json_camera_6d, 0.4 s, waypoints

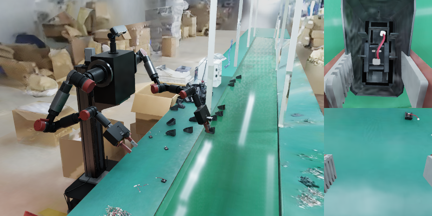R -160 213 1570, 74 67 -6, -35 29 -89, 70. L 316 146 1977, 39 91 14, -44 32 -84, 34. Camera 849, 0 -94 -34
{"right": {"position": [-0.160, 0.213, 1.570], "rotation": [0.584, -0.678, -0.447, -0.345, 0.292, -0.892], "gripper": 0.070}, "left": {"position": [0.316, 0.146, 1.977], "rotation": [0.808, -0.270, -0.524, -0.439, 0.318, -0.840], "gripper": 0.034}}

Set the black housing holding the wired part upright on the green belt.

{"right": {"position": [-0.160, 0.213, 1.570], "rotation": [0.583, -0.678, -0.447, -0.345, 0.292, -0.892], "gripper": 0.070}, "left": {"position": [0.324, 0.168, 1.983], "rotation": [0.809, -0.269, -0.523, -0.440, 0.315, -0.841], "gripper": 0.000}}
